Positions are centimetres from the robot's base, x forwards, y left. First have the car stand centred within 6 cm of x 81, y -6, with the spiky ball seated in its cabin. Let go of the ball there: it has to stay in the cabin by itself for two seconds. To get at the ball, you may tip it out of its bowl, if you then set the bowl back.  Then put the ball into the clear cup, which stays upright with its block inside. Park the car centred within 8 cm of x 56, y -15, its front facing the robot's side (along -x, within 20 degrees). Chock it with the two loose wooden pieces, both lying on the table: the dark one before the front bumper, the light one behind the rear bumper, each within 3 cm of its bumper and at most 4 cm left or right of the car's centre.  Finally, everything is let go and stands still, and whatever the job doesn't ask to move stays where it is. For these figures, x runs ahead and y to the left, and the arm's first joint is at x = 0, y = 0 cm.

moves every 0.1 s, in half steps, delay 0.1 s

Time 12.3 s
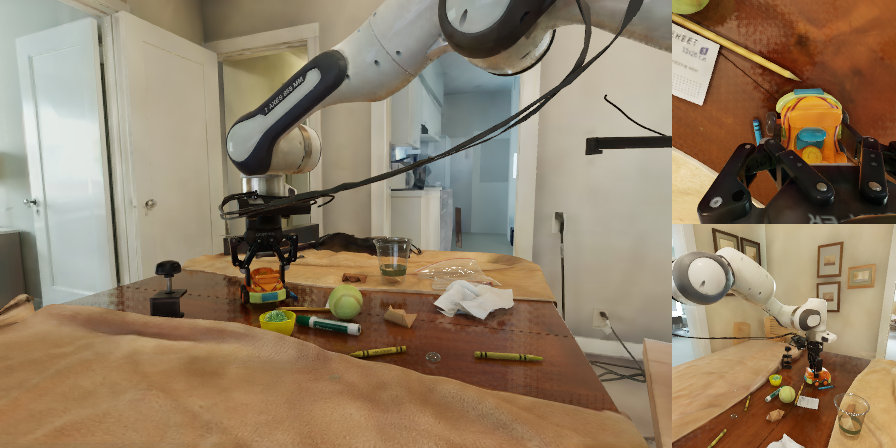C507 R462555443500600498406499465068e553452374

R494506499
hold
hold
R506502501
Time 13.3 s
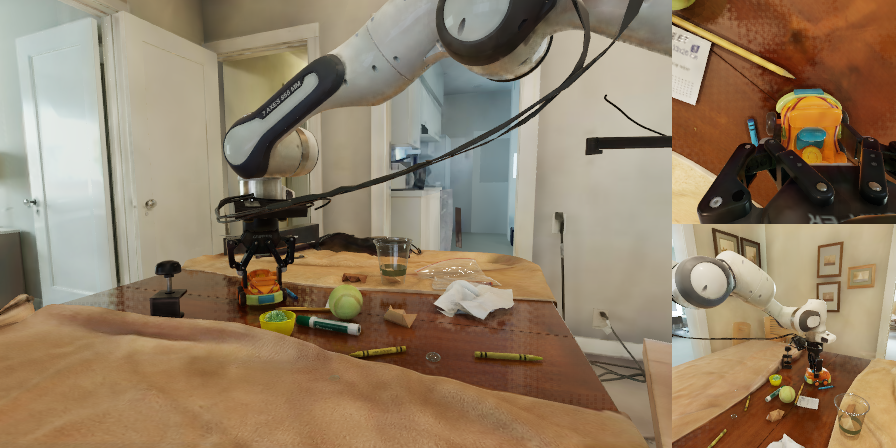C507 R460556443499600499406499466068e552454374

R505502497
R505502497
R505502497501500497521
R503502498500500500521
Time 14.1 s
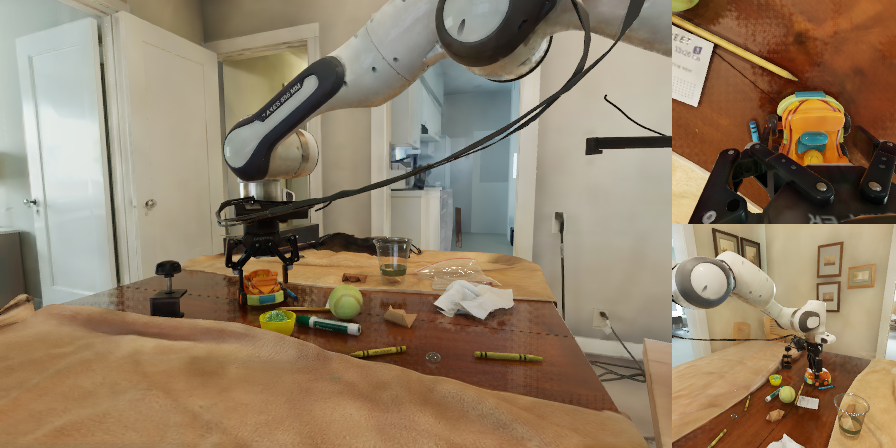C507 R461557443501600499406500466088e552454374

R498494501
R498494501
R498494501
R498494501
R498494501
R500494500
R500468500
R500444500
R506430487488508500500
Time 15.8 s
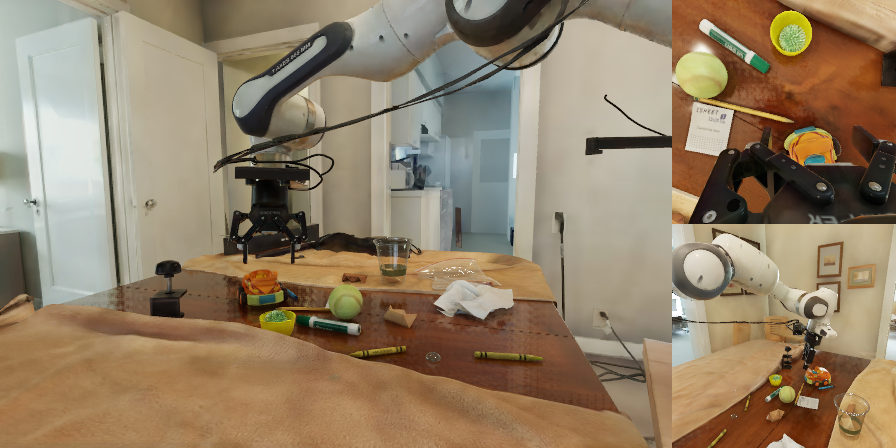C507 R467543430501595469401496487088e557448377

R526490411449530502500
R526490409449530502500
R526490411451530501500
R520490432463524502500
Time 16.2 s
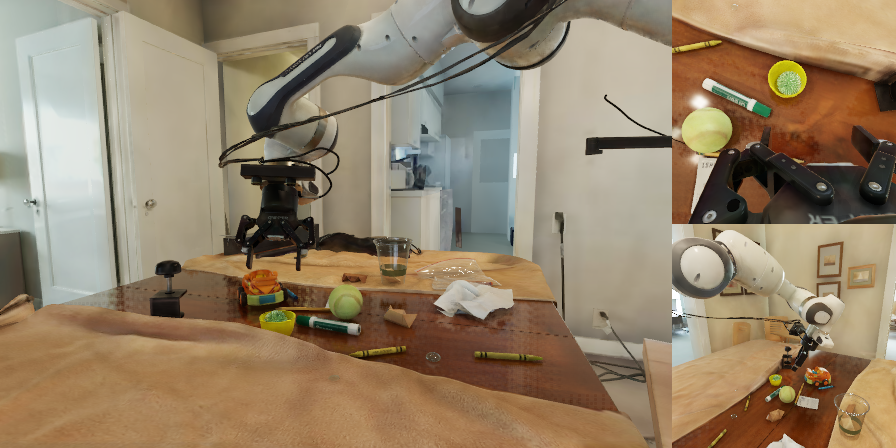C507 R470543419495585448400496502088e560447380

R518492440466522503500
R516490444469520504500
R513490446471518503500
R513492454473518503500
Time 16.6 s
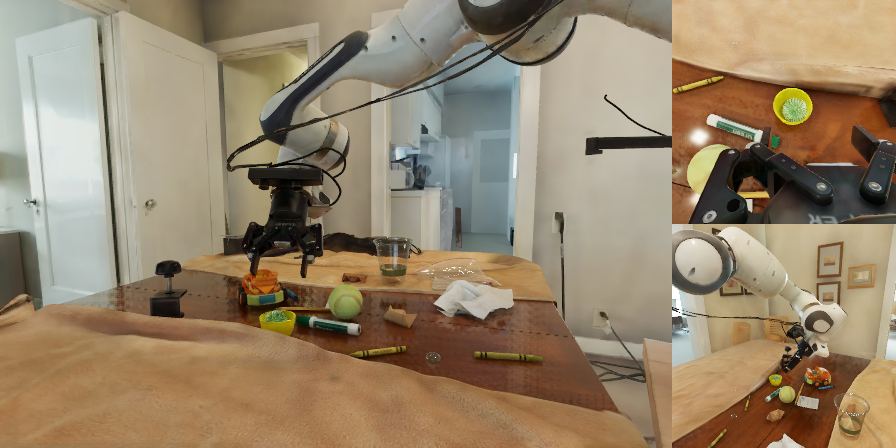C507 R473544412490576436401498512088e563444382

R510492460478516503500
R508492464481514503500
R505490468483514504500
R503490472483512504500
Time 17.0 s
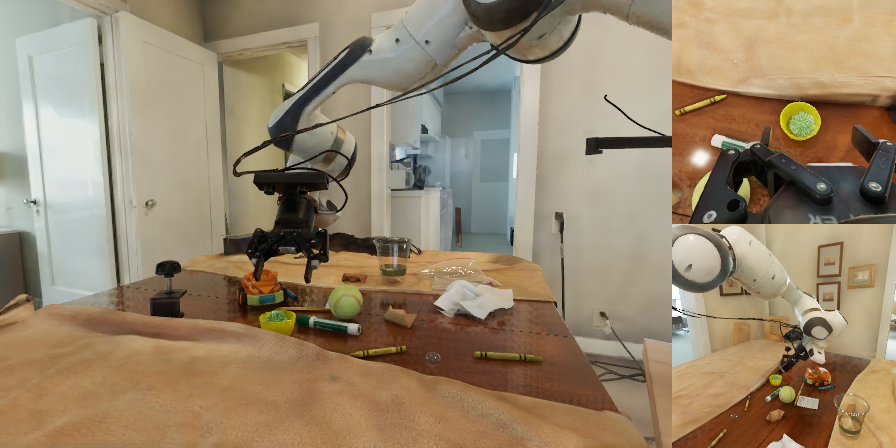C507 R475545406487570430402500518088e565443383

R501492473483514504500
R502492477484512505500
R501492483489510505500
R498488489492508505500
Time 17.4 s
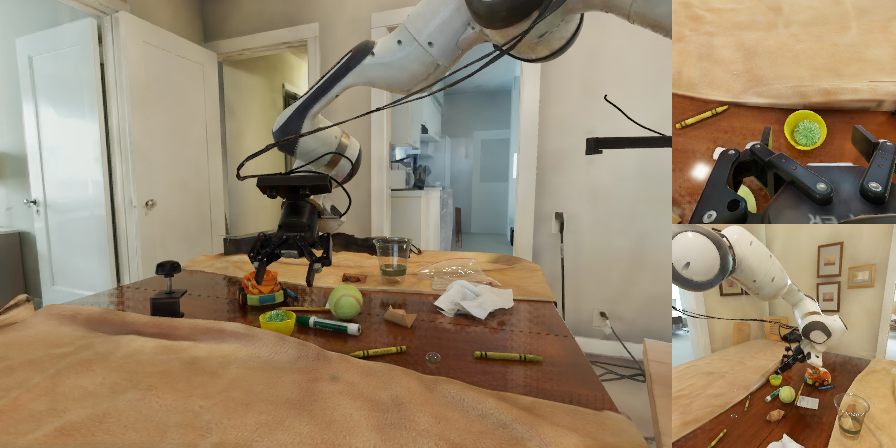C507 R476545404485567427402502521088e565443383

R495486492493506504500
R493486493494506506500
R493486493494506506500
R497490495495506503500
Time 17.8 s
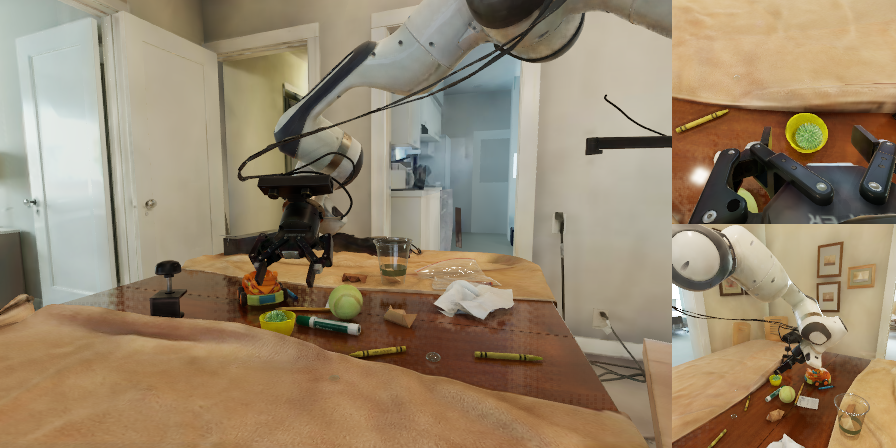C507 R476545403484565426403501522088e566442384

R499496498
R498500501
R497502502
R496504501
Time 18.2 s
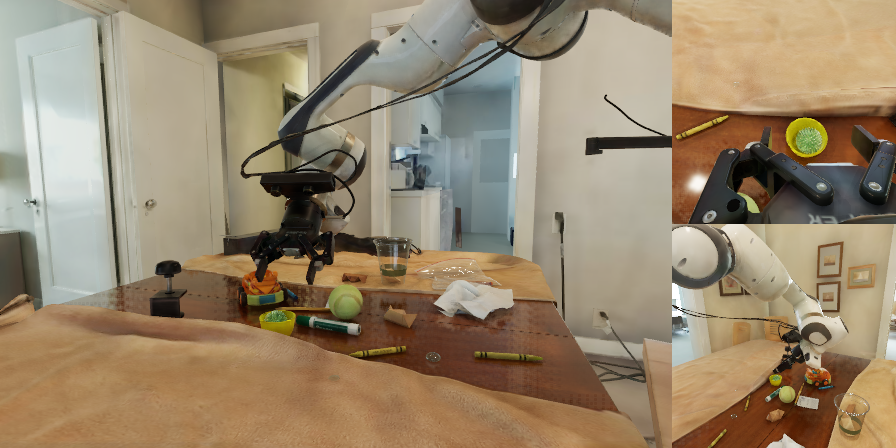C507 R476543403482563425403501524088e567441384

R496504501
R497504502
R498504504
hold
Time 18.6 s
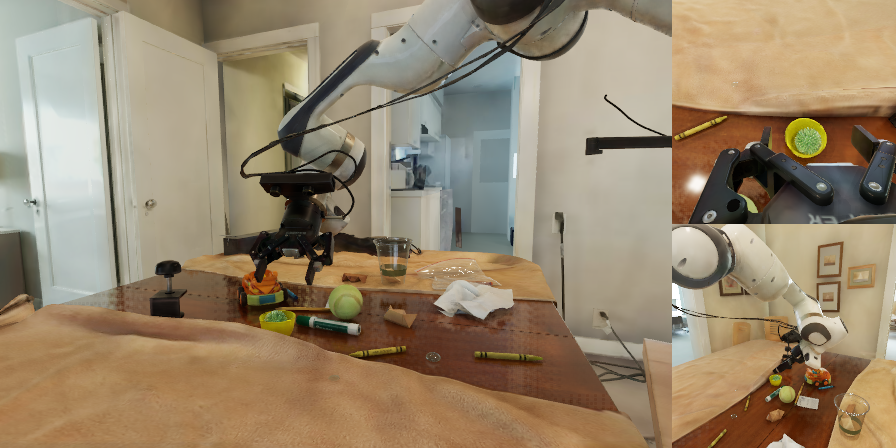C507 R476543402481563425403501525088e567441384

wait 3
R497518495
R496532491
R495548484
R492556481
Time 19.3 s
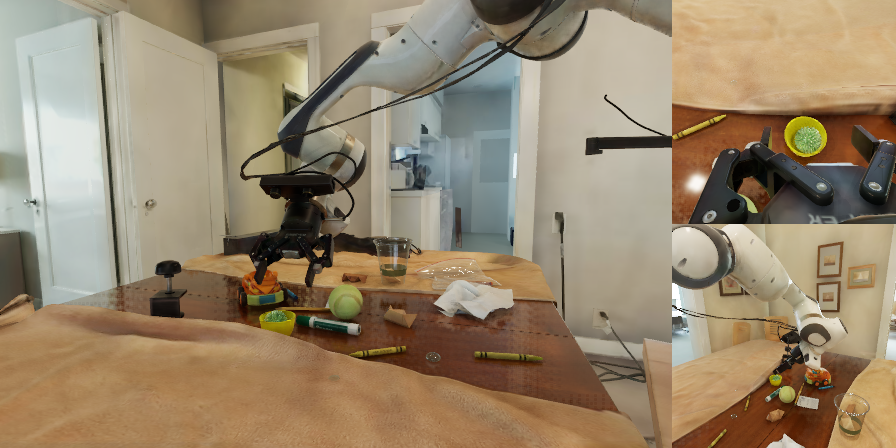C507 R476545402481564425403501525088e567442384

R491556482
R491542487
R491534489
R492528491
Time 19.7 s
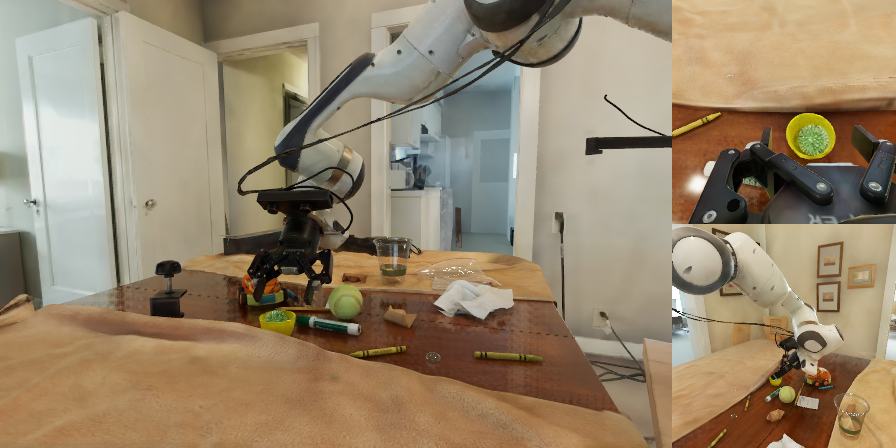C507 R475552400482564425403503526088e565444384

R492526491
R493522493501496504500
R493522493501496504500
R492522491
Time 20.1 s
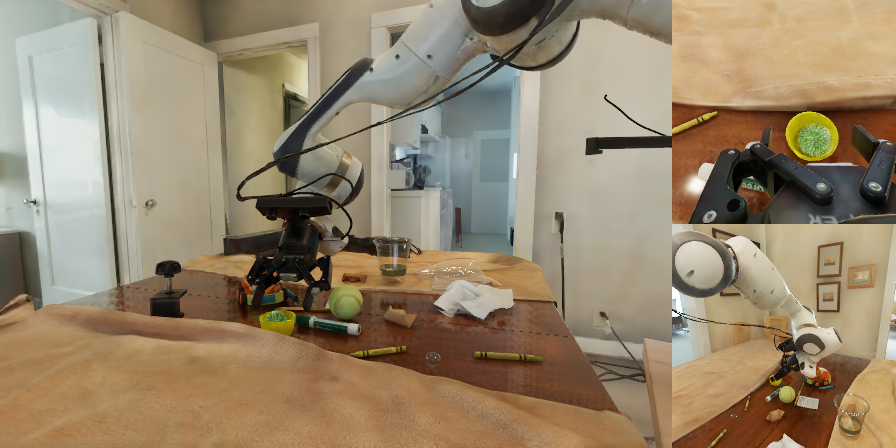C507 R475554399482564425403502526088e565445384

R492524491
R493524493
R494520494
R495514496
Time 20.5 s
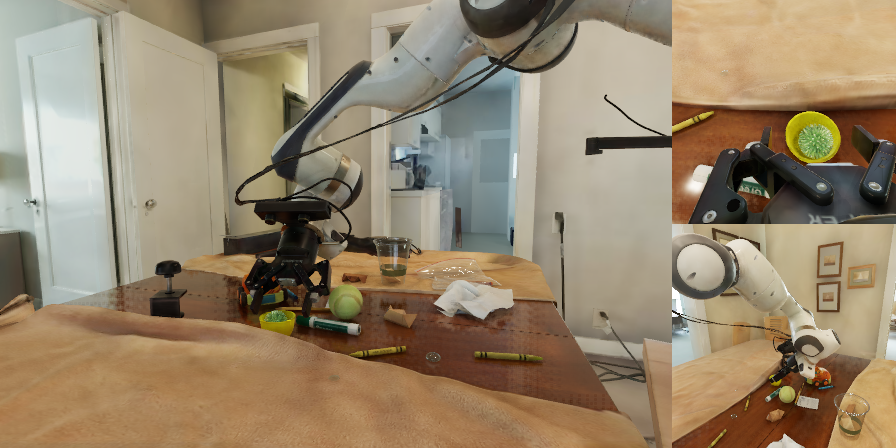C507 R475556398482564426403502525088e564446384

R495510496
R494508499
R494508499
R494508499
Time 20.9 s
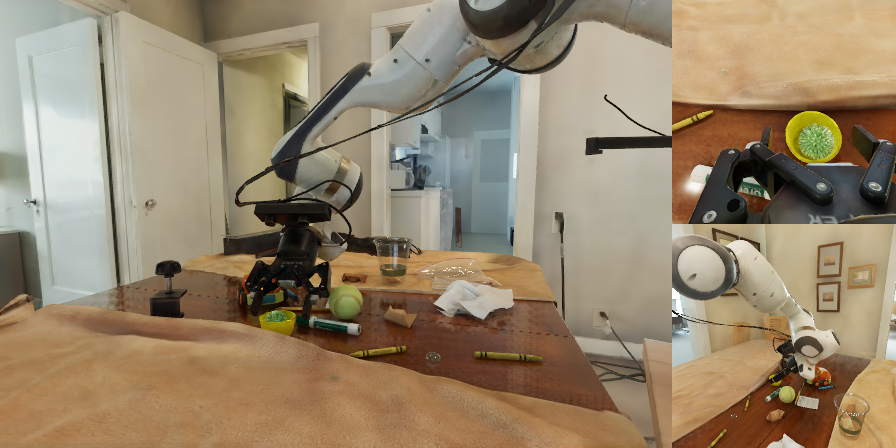C507 R475557397482564426403502525088e564446384

R494508499
R496504501
R497502502
R495498503
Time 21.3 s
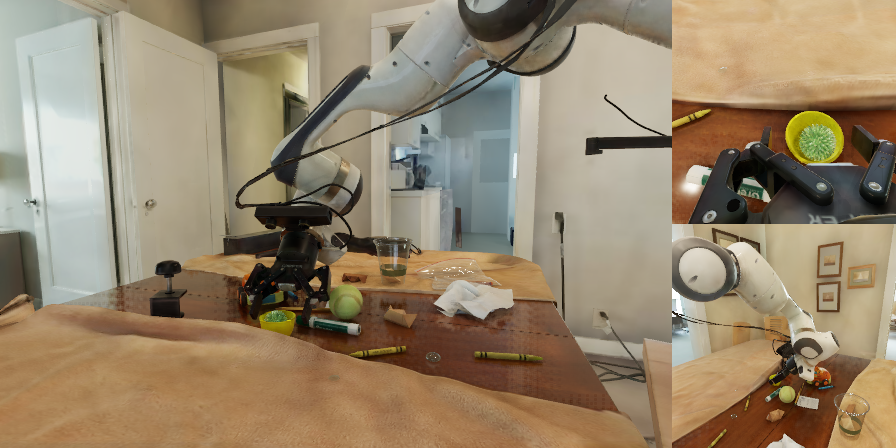C507 R475558397482564425403501524088e564447384

R496498505
R498498504
hold
hold
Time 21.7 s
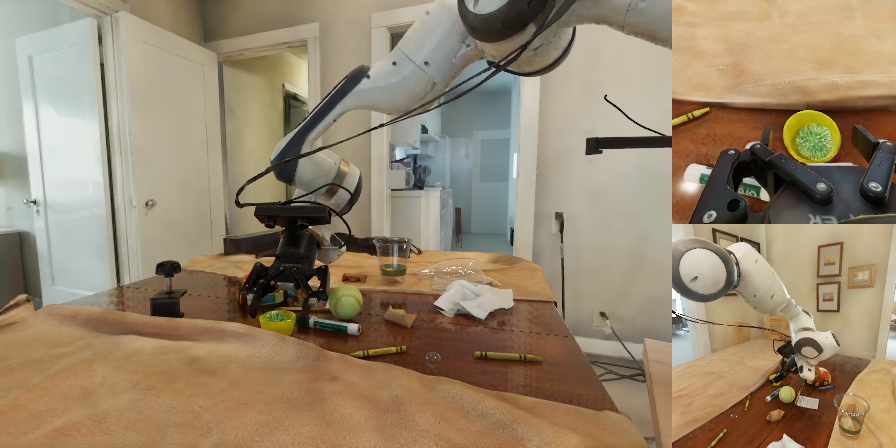C507 R474558397481564426403500524088e564447384

hold
hold
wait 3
R502498499500500500460
R502498499500500500460
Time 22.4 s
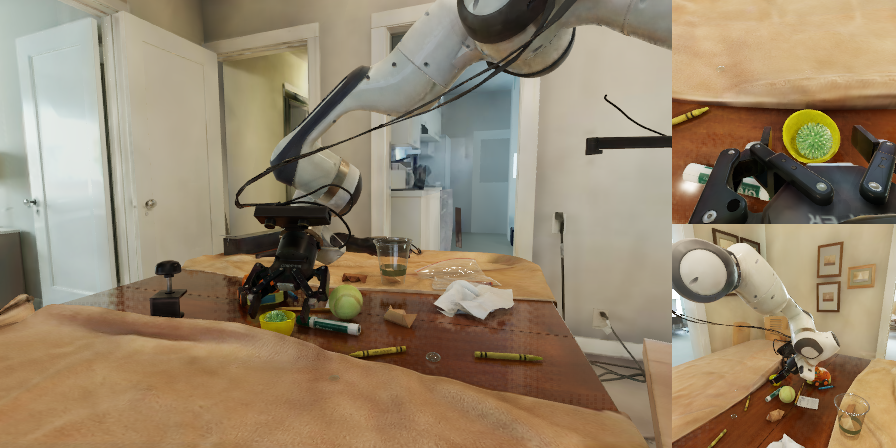C507 R474558398481564426403500524087e563447384

R502498499500500500460
R502498499500500500460
R502498499500500500460
R502498499500500500460
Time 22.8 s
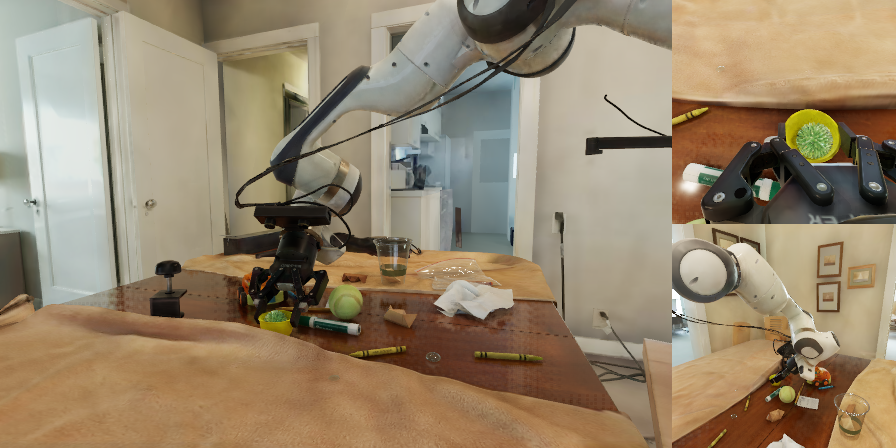C507 R474558398481564426403500524059e563447384

R502498499500500500460
R502498499499500498460
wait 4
R500486500509500496490
R498474504520500494490
R493474512536496496490
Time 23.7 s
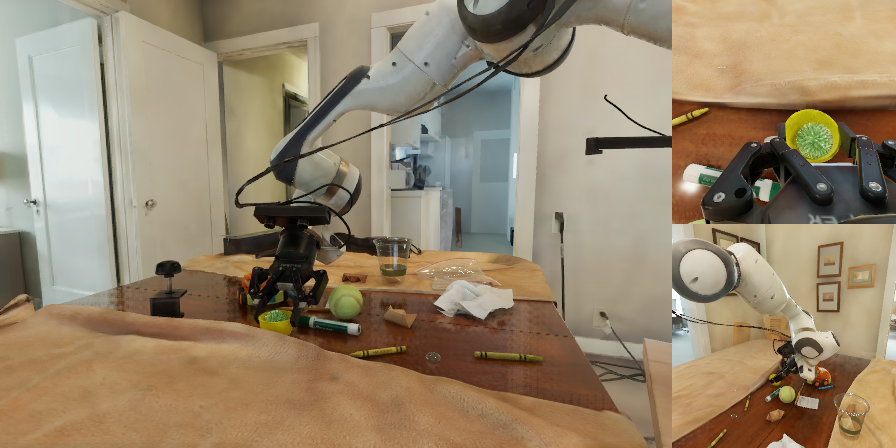C507 R474557397482564426403500524059e563446383

R492480520548492497490
R493490522555490497490
R495496522558488498490
R499502524559488499490
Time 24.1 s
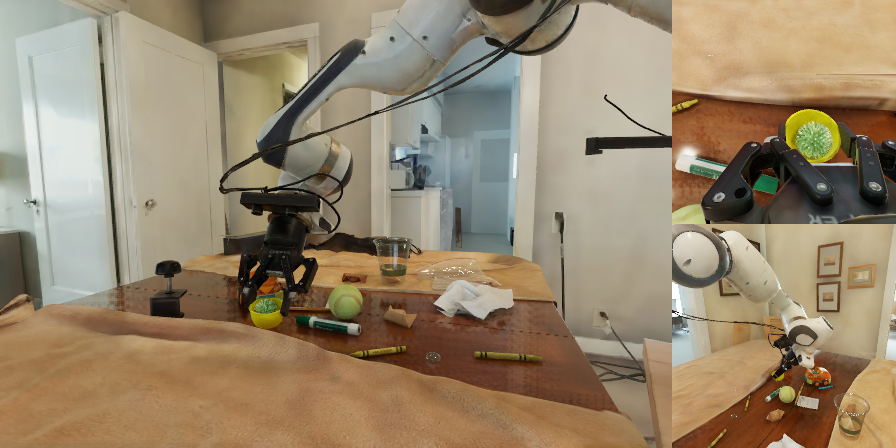C507 R469554400484578439402495520059e562440378

R501504528558488501490
R503502529558486501490
R504500531558486501490
R501498531558486501490
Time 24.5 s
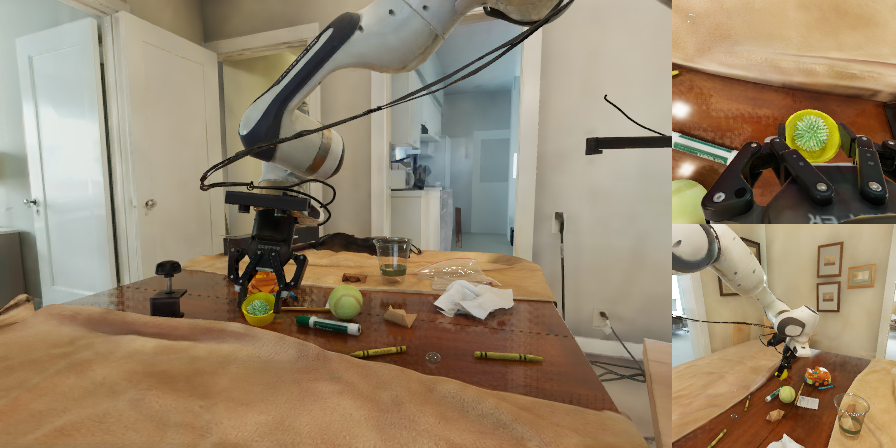C507 R465555404487592464401490510059e559433369

R498496530557486503490
R497494528557486503490
R497494528557486503490
R496492527556486502490
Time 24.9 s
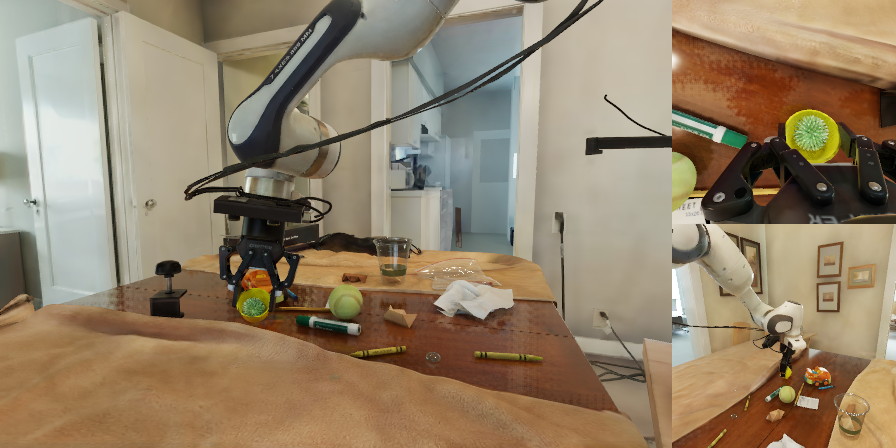C507 R462556409487599490401487500059e557430361

R496492527554486503490
R493490526555484504490
R492490524555484504490
R490490525555484504490
